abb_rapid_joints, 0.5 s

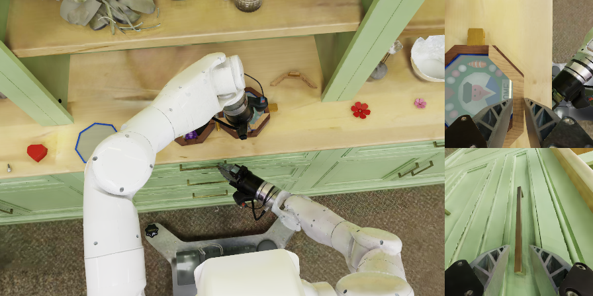R joints -71 -62 16 -53 -44 -16 -38, 446 -6 67, 64 75 -18, 29 -1 96, 27. L joints -7 -88 27 -54 -55 37 -56, 501 -78 272, 0 -26 -97, -100 0 0, 14. Camera 89 35 1233, 34 -4 -94, -11 -99 0
T_ROB_R: MoveAbsJ [-70.7,-61.5,16.1,-53.0,-44.3,-16.4,-38.1], vmax, fine, tool0;
T_ROB_R: g_MoveTo 27.5;
T_ROB_L: MoveAbsJ [-7.1,-87.7,27.1,-54.3,-55.2,36.7,-56.2], vmax, fine, tool0;
T_ROB_L: g_MoveTo 13.7;

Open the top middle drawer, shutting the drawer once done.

T_ROB_R: MoveAbsJ [-70.5,-61.7,16.1,-52.8,-44.2,-16.4,-37.8], vmax, fine, tool0;
T_ROB_R: g_MoveTo 27.8;
T_ROB_L: MoveAbsJ [-6.3,-84.5,25.6,-58.2,-56.0,35.2,-52.6], vmax, fine, tool0;
T_ROB_L: g_MoveTo 0.0;
